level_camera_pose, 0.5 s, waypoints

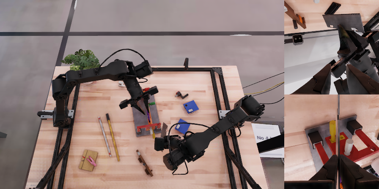R 97 884 191, -43 80 42, -90 -41 -15, 2. L 8 774 286, 43 58 -69, 90 -31 31, 17. Camera 1029, -1 90 43, 100 1 0
R524721298457580542410459485002 L502693321543558431590469531017

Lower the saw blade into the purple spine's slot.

R520704307443536573418467453000 L511698325537539416581531549016
